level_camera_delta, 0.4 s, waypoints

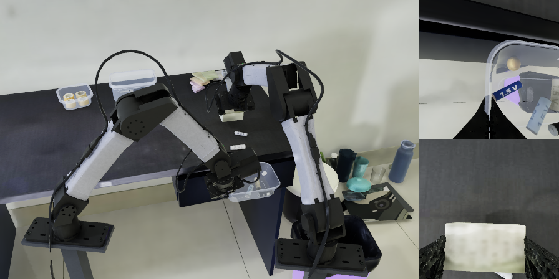R 74 749 1171, -12 84 52, 97 0 24, 74. L 45 861 915, 5 80 60, 94 -23 23, 2. Camera 819, 0 60 80, 100 0 0

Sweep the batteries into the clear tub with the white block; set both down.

R502502501499500500481 L500500500500500500498
